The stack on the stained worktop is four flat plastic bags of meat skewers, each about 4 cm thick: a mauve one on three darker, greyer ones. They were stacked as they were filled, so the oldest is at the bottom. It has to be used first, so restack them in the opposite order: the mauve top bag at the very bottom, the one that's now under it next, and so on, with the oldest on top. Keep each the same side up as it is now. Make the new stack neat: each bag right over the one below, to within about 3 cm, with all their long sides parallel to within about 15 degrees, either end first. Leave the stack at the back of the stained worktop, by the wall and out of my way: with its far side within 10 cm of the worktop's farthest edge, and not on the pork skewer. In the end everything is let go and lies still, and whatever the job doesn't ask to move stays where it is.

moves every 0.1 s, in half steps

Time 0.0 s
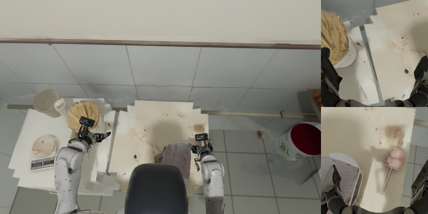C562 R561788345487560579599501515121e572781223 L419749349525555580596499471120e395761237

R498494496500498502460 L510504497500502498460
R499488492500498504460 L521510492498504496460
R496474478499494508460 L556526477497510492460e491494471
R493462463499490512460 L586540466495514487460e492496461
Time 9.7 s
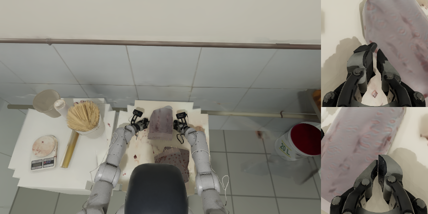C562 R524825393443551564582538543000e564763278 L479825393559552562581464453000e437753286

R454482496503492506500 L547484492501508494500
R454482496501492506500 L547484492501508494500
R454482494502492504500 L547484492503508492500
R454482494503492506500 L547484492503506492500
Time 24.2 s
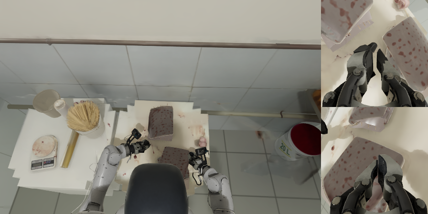C562 R546802325446544572583543536000e584773202 L487803339582544537556457429000e417773240

R527526368496512500500e463434360 L567520390500512500500
R515522407496510502500 L552516419498510500500
R508520440496506500500 L533508451498506500500
R502506476 L512502481
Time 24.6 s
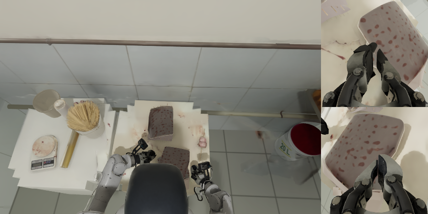C562 R549805309450545574585544531000e579764184 L495806325583545533552456427000e418774231

R499502492 L507500493
hold
hold
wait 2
R500512498 L500508502
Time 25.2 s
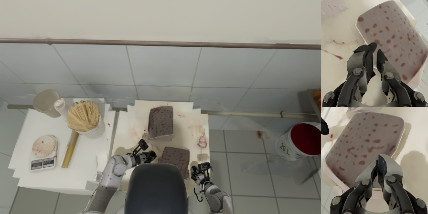C562 R549806309450545574585544531000e579764184 L496806325583545533552456427000e418775230

R502520498 L502520500
R498542498500502502500 L504544498500502500500
R496558500 L508558497
R480546504 L521544492
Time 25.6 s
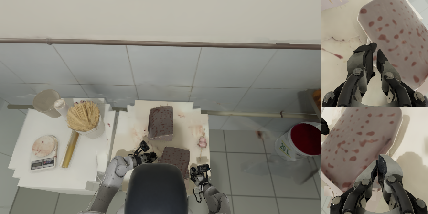C562 R549813308451544575585544530000e578764184 L497813325584544532551457426000e420775231

R465522511 L537522488
R454500516 L544506484
R454496514 L542500480
R469492509 L528496485
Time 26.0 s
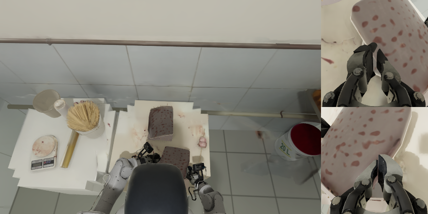C562 R544816311453546575586542528000e574767186 L502816324582546534554458427000e423776230

R470488501 L528492483498506496500
R470472499502496504500 L528478481498506496500
R472458499502496504500 L526462480498506496500
R472444501503494506500 L528448483501506492500
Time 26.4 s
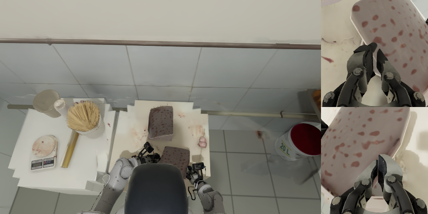C562 R544814311455548575587542526000e574767186 L502813323581548534555458428000e423776229

R472438501505494509500 L528442485501506492500
R472454501505494507500 L528458485501506492500
R472472501505494507500 L526474484503508492500
R470480499503494506500 L526484482501508492500
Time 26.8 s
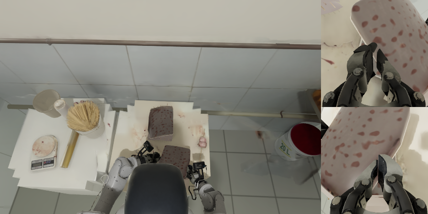C562 R544809311455548575587542526000e574766185 L502809324581547534555458428000e423776229

R470482499503494506500 L526484482501506492500
R470482501505494507500 L526484484501506494500
R470482501505494507500 L526484484501506494500
R470482499503492506500 L526486484501506494500
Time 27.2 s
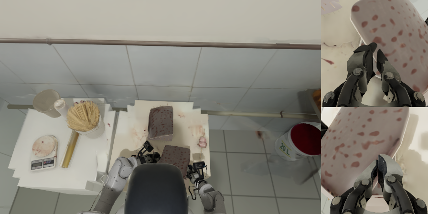C562 R544809311455548575587542526000e574766185 L502809323581547534555458428000e423776229

R470484499503492506500 L526486484501506494500
R470482499505494507500 L526486484501506492500
R472480501505494507500 L526486484501506492500
R470482499503494506500 L526486482501508494500
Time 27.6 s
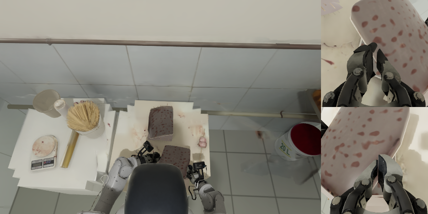C562 R544809311455548575587542526000e574766185 L502809323581547534555458428000e423776229

R470482499503494506500 L526486482501508494500
R470482501505494509500 L526486484501506494500
R470482501505494509500 L526486484501506494500
R470482499503494506500 L526486484501506494500
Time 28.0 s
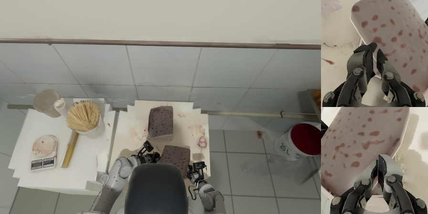C562 R544809311455548575587542526000e574766185 L502809323581547534555458428000e423776229

R470482499503492506500 L526486484501506492500
R470482501505492507500 L526486482501506492500
R469472509505492507500 L523476490501506494500
R466460517505492507500 L522466498501506494500
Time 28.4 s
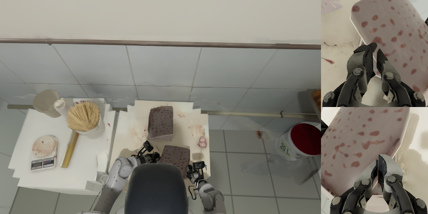C562 R544808312454548575587542526000e574767187 L502808324581548534555458428000e423776230

R458436556505488509500 L513442531501500492500
R449422588505484509500 L504426559501496492500
R442432619509482507500 L500438586505494492500
R437458631508480505500 L497464596503494492500
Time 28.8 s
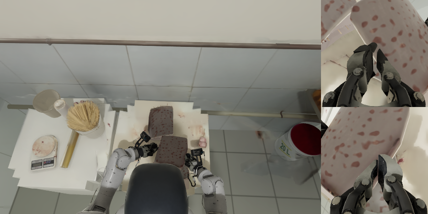C562 R539801330450549571585542531000e576776205 L497800339578548540560458432000e424775240

R435472632505478507500 L496478600501492492500
R433472634507478507500 L498478602503492492500
R433474632507478507500 L500480602503494492500
R429474630505478507500 L500482602503494494500
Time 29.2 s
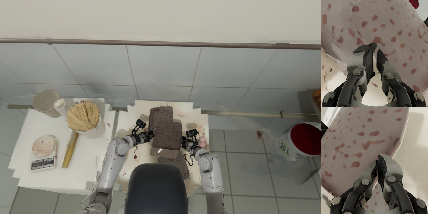C562 R533800357443548567581542540000e576780236 L490800362574547547566457438000e427772256

R427474630503478506500 L500482602503492494500
R425474629503478506500 L502480605503492494500
R426474623505480507500 L504480601503494494500
R426472618505480507500 L507478597505494494500
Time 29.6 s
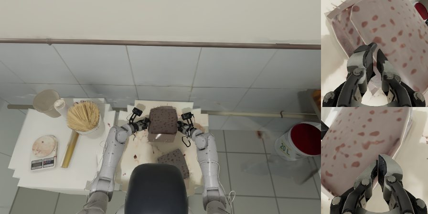C562 R527801383436548561577543547000e572772264 L484800384569548554572458445000e430765272

R434480584503482506500 L516484568503498494500
R442486557504486504500 L526490543503502492500
R452504523504490504500 L535506515503506494500
R455514504504492504500 L540518500503508494500
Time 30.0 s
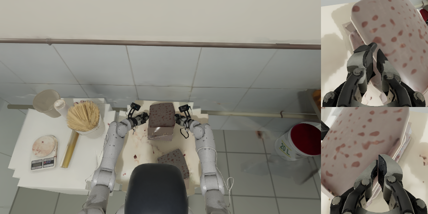C562 R524803393434547559575543550000e569763278 L481803393567547557574457448000e432758280

R458510494504492504500 L541512492503508494500
R458500494503490506500 L541500492503508494500
R458488496503490506500 L541488494505508494500
R458484494504492504500 L541486494503508494500
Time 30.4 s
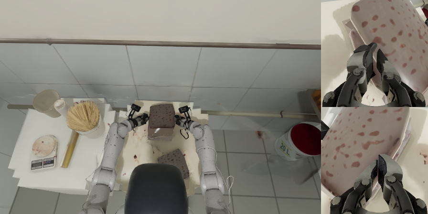C562 R524806393434547558575543550000e569762279 L481806393568547557574457448000e432757281

R456482494504492504500 L541486492503508494500
R458482494504492504500 L541486492503506494500
R458482494503492506500 L541486492503506494500
R458482494503492506500 L541484492503508494500
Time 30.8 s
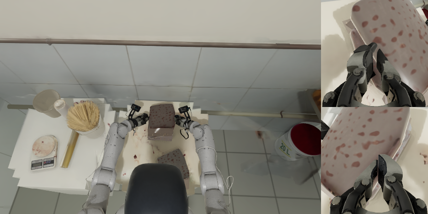C562 R524806393434547558575543550000e569762279 L481806393567547557574457448000e432757281

R458482494503492506500 L541484492502508496500
R458482494503492506500 L541484492502508496500
R458482494503492506500 L541484492503508494500
R458482494503492506500 L541486492503508494500
R458482494504492504500 L541486492503508494500
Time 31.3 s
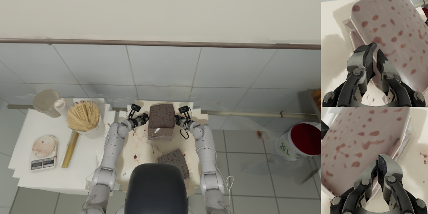C562 R524806393434548558575543550000e569762279 L481806393567547557574458448000e432757281

R470486495504492504500 L529490493503508494500
R482490496503492506500 L516494496503508494500
R518490496503492506500 L480494494503506494500
R555488495504496504500 L442492492
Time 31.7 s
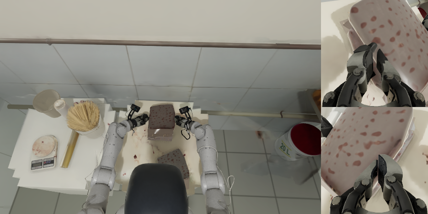C562 R526806392430545556572544554000e571762278 L479805392571544555570456444000e431758280

R563492474502498500500 L437496464
R549500446500496498500 L448502433500494500500
R520504416500492500500 L480508392500494496500
R512504397500490500500 L493508369498494496500
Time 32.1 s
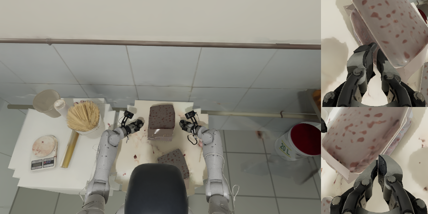C562 R533804380428544553569544558000e577769268 L472804377570543558572455447000e423768263

R521506387500488500500 L512508356498496496500
R535506389500488500500 L526504358500496496500
R545506390500490498500 L536506357500494496500
R547506388500490498500 L540506357500494496500
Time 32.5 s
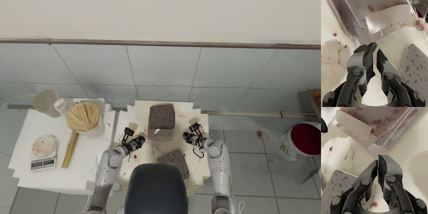C562 R539804357423544546563544563000e585775249 L477805349568540561573453450000e422775233

R547506386500488498500 L546504356499496494500
R549508388498488498500 L548504358499496494500
R545522388498490498500 L554518358499494494500
R541534385498490498500 L558532359499494494500
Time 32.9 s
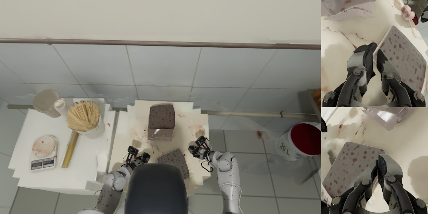C562 R547806335419544540558544569000e594775231 L487807322567537565573451452000e425772207

R528548392498490498500e538478417 L559548371496496496500
R523556406498490498500e531478433 L555556387496498496500
R514542439498494498500 L537538431
R509522473 L517524466
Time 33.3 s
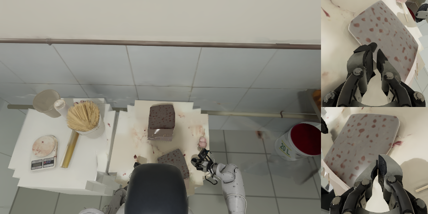C562 R551815319418545535555544571000e598772219 L496814304567536565573449454000e428765192

R503504492e515490495 L503506492
Re514492501 L501506494
L500504498
L500504498
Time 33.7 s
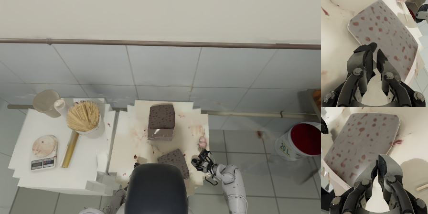C562 R551815319418545536555544571000e599771219 L496815303567536565573449454000e429765192

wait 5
R498510500 L500510500500498500500
R498520500 L500520500
R494538501e499502512 L502540500500496504500
R492552503e498504516 L502554502500496504500
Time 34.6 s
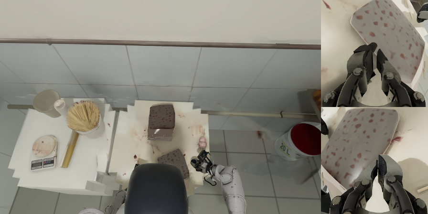C562 R550819319418545536555543571000e599771219 L496819303565537566574450455000e429766193

R478542494 L520540506
R463520490 L535520511
R453502489 L545500514
R453494485e511492491 L543496510
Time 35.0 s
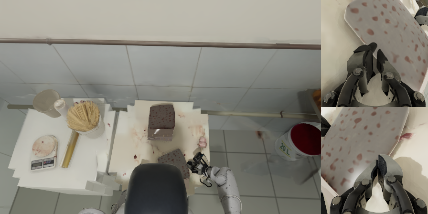C562 R544825317419546537556543571000e597772219 L502825305563538567576451457000e434768196

R469492489e526484497 L529492507
R473492483500494502500 L526490499
R473478483500492504500 L522474496
R471462485499494506500 L523458494
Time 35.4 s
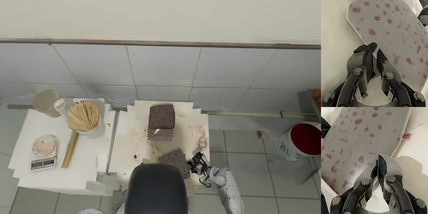C562 R544824317421548537558542569000e601770218 L502825306562540567577452458000e435768196

R473450489501494508500e528480497 L522444496
R473446491503494508500e532476499 L524438498503504494500
R473464487501494506500 L524454496503504494500
R473480487501494506500 L524470496503504494500
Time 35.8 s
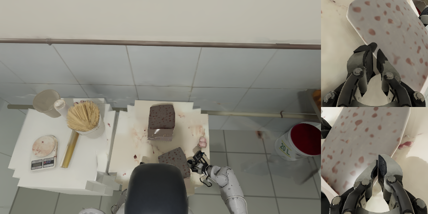C562 R544817317420547537558542570000e606766218 L502819306561541568577452459000e435767194

R475490488501494506500 L524478496503504494500
R475490488501494506500 L524478496505504494500
R473490487501494506500 L524478496505504494500
R473490487501494506500 L524480496503504494500
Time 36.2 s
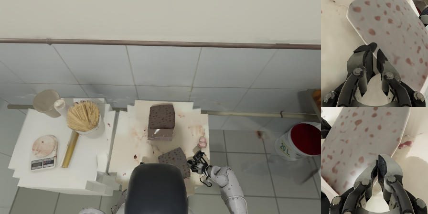C562 R544817317420548537558542570000e606766218 L502819306561541568578452459000e435767194

R473490487501494506500 L524480498503504492500
R473488487501494506500 L524478498503504492500
R473488487501494506500 L522478498503504494500
R473488489501494508500 L522478498503504494500
R473488489501494508500 L522478498505504494500
